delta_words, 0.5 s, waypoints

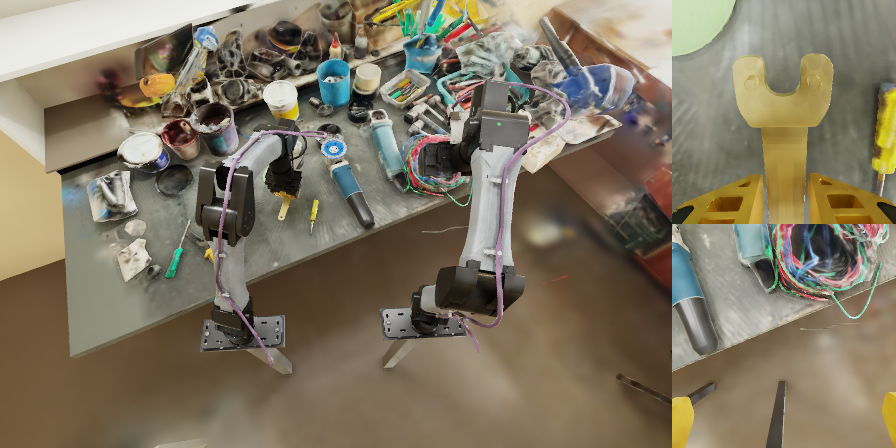R 238 617 480, -4 90 44, 100 2 4, 93. L -156 858 570, 1 100 0, 98 -1 -22, 18. Camera 925, -2 88 48, 100 2 0

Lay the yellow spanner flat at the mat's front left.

R right 0 L left 71 up 11 near 71 ccw 31 close 18
